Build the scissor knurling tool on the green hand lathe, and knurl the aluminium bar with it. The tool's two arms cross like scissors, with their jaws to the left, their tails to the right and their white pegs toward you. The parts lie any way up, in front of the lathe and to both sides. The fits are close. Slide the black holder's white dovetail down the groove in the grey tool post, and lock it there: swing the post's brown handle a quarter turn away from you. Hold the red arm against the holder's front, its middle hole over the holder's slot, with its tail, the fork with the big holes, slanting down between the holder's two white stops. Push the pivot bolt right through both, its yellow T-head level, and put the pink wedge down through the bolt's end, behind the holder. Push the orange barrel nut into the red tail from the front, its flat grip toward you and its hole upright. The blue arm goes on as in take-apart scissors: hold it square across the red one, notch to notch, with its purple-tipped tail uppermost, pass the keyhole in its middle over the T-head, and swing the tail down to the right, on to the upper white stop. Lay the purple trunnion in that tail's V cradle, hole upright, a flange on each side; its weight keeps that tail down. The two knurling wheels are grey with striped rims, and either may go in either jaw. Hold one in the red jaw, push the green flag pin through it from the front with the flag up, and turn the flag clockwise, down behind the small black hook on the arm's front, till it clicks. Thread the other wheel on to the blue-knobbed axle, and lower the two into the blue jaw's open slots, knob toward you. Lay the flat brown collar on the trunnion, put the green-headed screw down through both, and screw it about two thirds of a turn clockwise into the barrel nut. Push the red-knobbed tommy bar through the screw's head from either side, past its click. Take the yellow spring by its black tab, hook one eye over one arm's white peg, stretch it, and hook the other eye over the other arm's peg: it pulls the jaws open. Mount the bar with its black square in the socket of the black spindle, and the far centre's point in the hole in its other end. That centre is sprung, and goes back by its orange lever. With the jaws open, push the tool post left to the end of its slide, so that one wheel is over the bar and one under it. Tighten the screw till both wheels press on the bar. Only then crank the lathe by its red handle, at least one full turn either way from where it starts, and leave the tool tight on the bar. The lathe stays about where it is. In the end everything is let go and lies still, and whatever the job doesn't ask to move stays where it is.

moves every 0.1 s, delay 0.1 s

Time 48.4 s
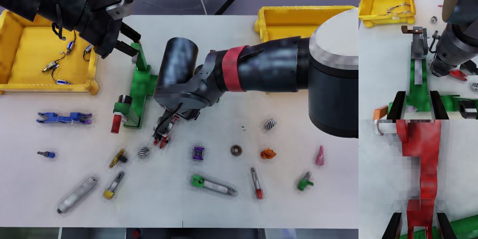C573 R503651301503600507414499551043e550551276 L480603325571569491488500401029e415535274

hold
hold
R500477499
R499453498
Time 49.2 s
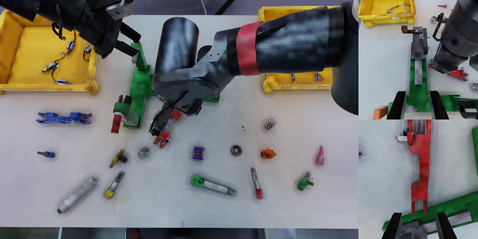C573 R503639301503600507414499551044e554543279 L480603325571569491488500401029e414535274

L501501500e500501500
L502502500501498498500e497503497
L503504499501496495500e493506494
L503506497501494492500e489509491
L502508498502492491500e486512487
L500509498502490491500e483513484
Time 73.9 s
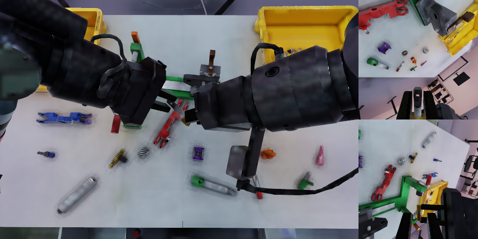C573 R507587275429571502429430488018e613538252 L500595286570571501551449569011e416576242

R499502502
R499502501
R498502501
R498503501
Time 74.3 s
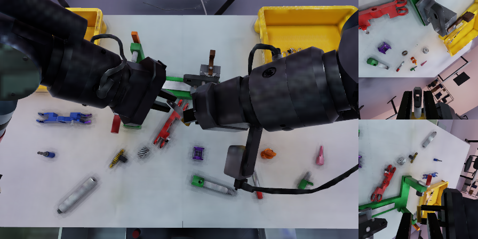C573 R507588275430571502429430488018e613539253 L500595286570571501551449569011e416576242

R498503501
R498502501
R499502501
R499502501
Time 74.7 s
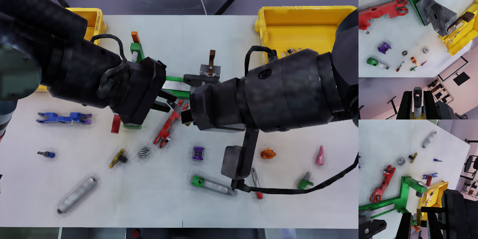C573 R506589275429571502429430488018e612540253 L500595286570571501551449569011e416576242

hold
hold
hold
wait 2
R500500501500500500482
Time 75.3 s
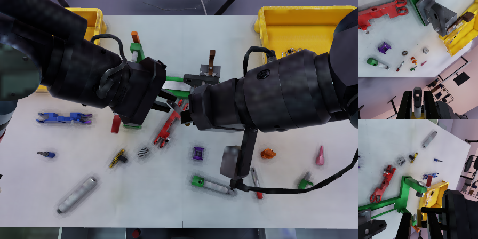C573 R506589275430571502429430488018e612540253 L500595286570571501551449569011e416576242

R500500500500500500482
R500500500500500500493
R500500500500500500495
R500500500500500500495
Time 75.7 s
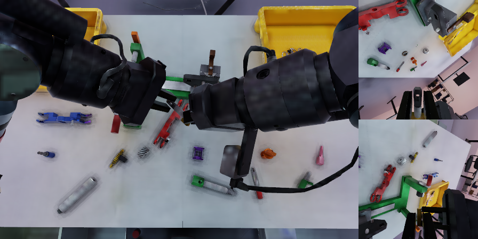C573 R506589276430571502429430488006e612540254 L500595286570571501551449570011e416576242

R500500500500500500495
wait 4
L500500500500500500516
L500500500500500500516
L500500501500500500512
hold
hold
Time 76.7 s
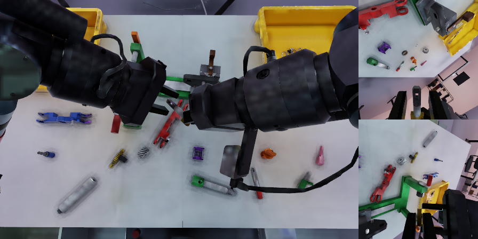C573 R506589276430571502429430488006e612540254 L500595286571571500551449569026e415576243

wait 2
L493479500
L486456500
L490468502
L497491502
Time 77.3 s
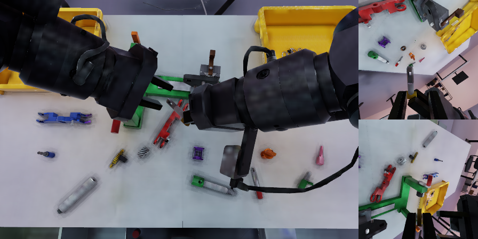C573 R506589276430571502429430488006e612540254 L497585286571570500550449570026e414573246

hold
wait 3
L499502497499499501500e499500499
L498506493496496502500e500502496
L497512488492491504500e501505492
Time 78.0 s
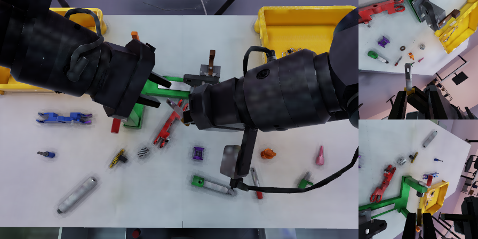C573 R506589276430571502429430488006e612540254 L497585286570572501549452573026e414573246

L497515484489488506500e502507489
L498516481488486506500e503508488
L497515481488484506500e502509486
L497513481489484505500e502509485
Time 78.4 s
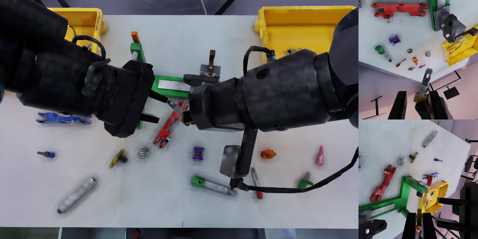C573 R506589276430571502429430488006e612540254 L495591279562578502534470589026e414576242

L498510483491485504500e502508486
L498507486493488503500e502506488
L499504492496493501500e501504492
L500502496e500502496
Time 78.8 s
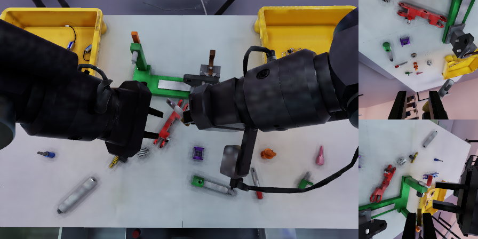C573 R506589276430571502429430488006e612540254 L494594274558581505520480596026e415578238

hold
hold
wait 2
L501501500499499500500e500500500
L502506500497496500500e501501499
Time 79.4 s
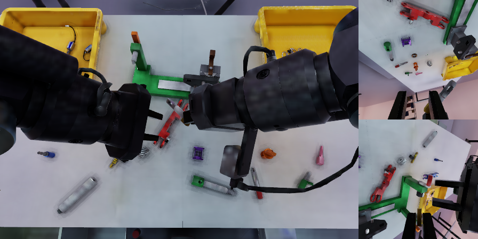C573 R506589276430571502429430488006e612540254 L494595273558581505518481597026e415578237

L503512500494491501500e501502498
L504519498490487502500e502502497
L505523496488485503500e502503496
L505527494487482503500e502503495
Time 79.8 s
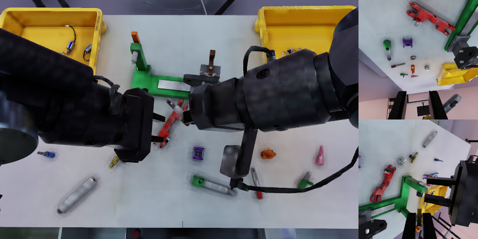C573 R506589276430571502429430488006e612540254 L495601273555583505500494600026e415579235

L506529493487481503500e502503493
L504531491487480504500e502503493
L504531490488480504500e502503493
L504530488489482504500e502503493
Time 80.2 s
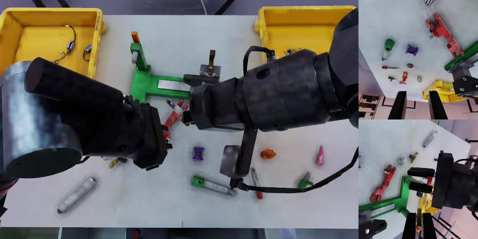C573 R506589276430571502429430488006e612540254 L497612270550586506473509596026e416580233

L503528488490483504500e502503494
L503525488491485503500e502503494
L502521489493488503500e501502494
L501516492495491502500e501501496
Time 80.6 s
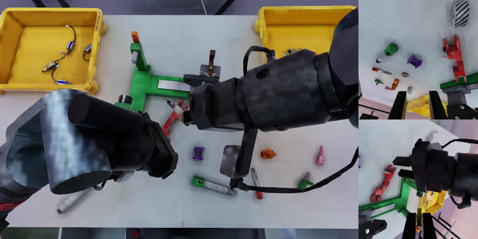C573 R506589276430571502429430488006e612540254 L499622266545589505451520585026e417581231

L500510495497495501500e500501497
L499505498e500500499
L499503499
L499502500
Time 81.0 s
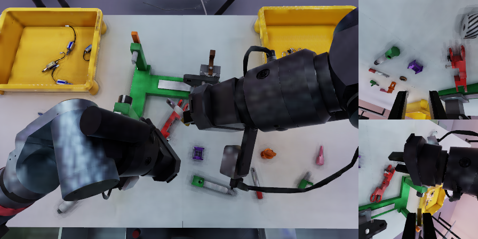C573 R506589276430571502429430488006e612540254 L499625264544590505445522581026e417582230

L499502500
L499502500
L499502501
hold
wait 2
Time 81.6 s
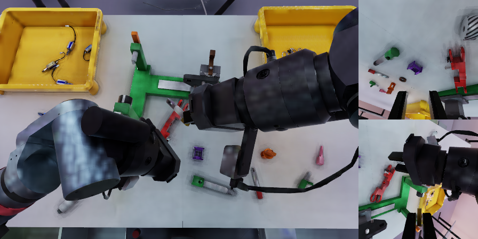C573 R506589276430571502429430488006e612540254 L499626264543590505445522580026e417582230

L497504503500497502500e501501499
L491515508501490506500e503502497
L483526513502483510500e505503496
L478531515503479513500e506504495
L476530514504479513500e507505495
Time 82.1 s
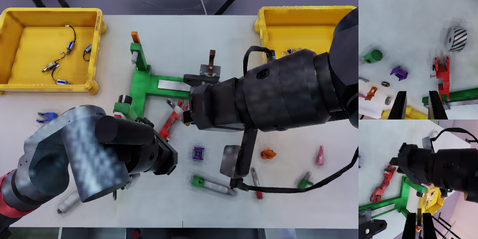C573 R506589276430571502429430488006e612540254 L494633269531594515428513568026e418582229

L481523511505483510500e506504495
L487514506503489506500e504502496
L495506500501496502500e501501498
L499502499
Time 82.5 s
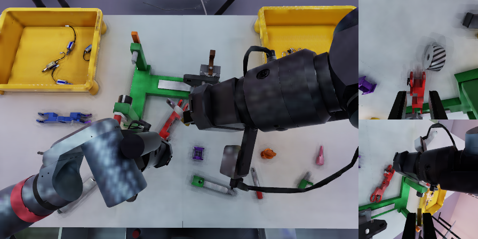C573 R506589276430571502429430488006e612540254 L487641274515595526414500552026e420584227

hold
hold
hold
L500503501500501500517
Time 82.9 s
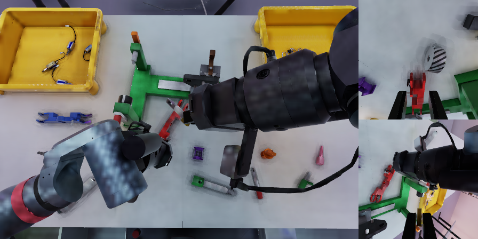C573 R506589276430571502429430488006e612540254 L487641273515595526414500551026e420584227

L501506502500501500517
L501507502499501501509
L502506502
L503505503
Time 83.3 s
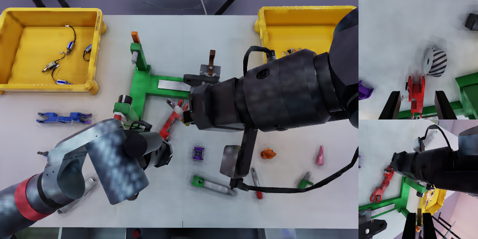C573 R506589276430571502429430488006e612540254 L487644274514596525415499552044e421584228

L503505503
L503504501
L502503501
L502504501
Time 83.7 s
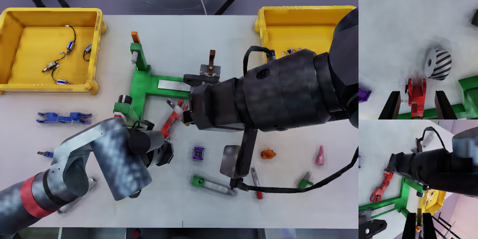C573 R506589276430571502429430488006e612540254 L488646275514596525415499552044e422584228

L502504501
L502504501
L501503502
L501503502
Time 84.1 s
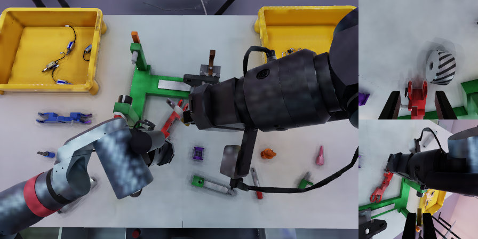C573 R506589276430571502429430488006e612540254 L488647275514596525415499552044e422584228

L502503501
L502502501
L502502501
L501502501
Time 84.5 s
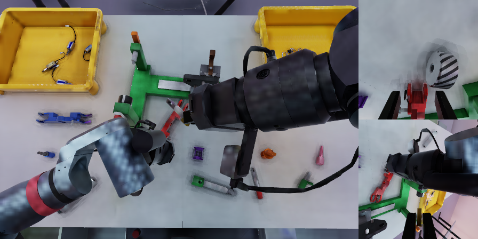C573 R506589276430571502429430488006e612540254 L488648276514596525415499552044e423585229

L501502501
L501502501
L502502501
L502502501
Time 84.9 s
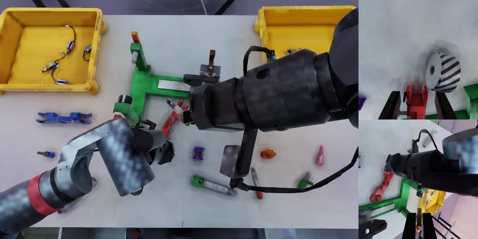C573 R506589276430571502429430488006e612540254 L488650276514596525415499552044e423585229

L501502501
L501502501
L501502500
L502501500
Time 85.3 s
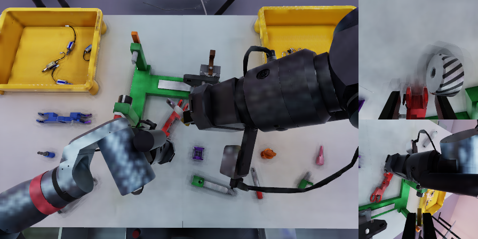C573 R506589276430571502429430488006e612540254 L488650276514596525415499552044e423585229

hold
hold
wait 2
L501500501500501499460
L500500501500501499460
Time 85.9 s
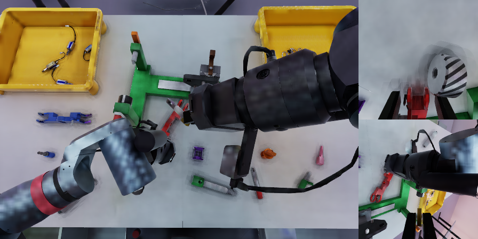C573 R506589276430571502429430488006e612540254 L489651276515596525415500553036e424585229

L498500500500500500472
L498500501500500501473
L499500500500500500472
hold
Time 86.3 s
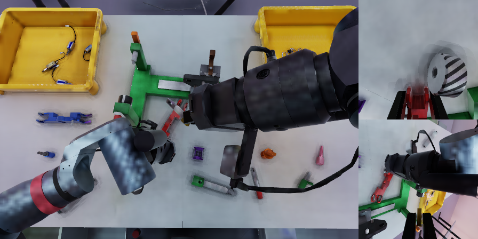C573 R506589276430571502429430488006e612540254 L489651276515596525415500553028e423585229

hold
hold
hold
R503500502e502500498
R512502507e505501492
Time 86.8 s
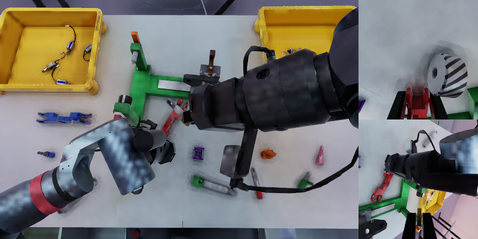C573 R506589276430571502429430488006e612540253 L489651276515596525415500553028e423585229

R524505512499501499495e510501484
R534506515498502498495e513501479
R540505516498502498495e515499475
R544503514e515496474
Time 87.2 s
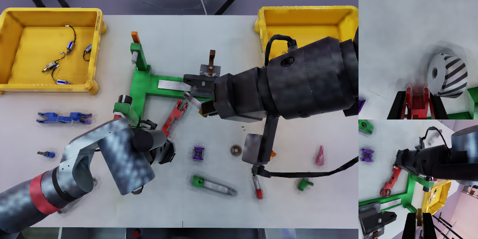C573 R516590281431572502428431488006e616540247 L489651276515596525415500553028e423585229

R543500511500501500495e514494474
R538499508e512494477
R530498505500501501495e509494482
R519498502e505496488
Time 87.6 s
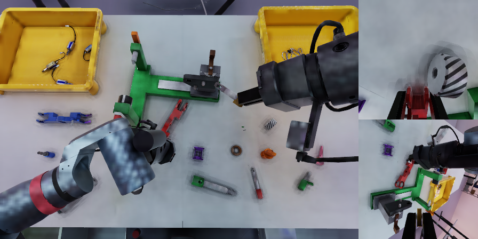C573 R533589285430572502429431487006e621538238 L489651276516596525415500553028e423585229

R508501500e502498495
R502501499
hold
hold
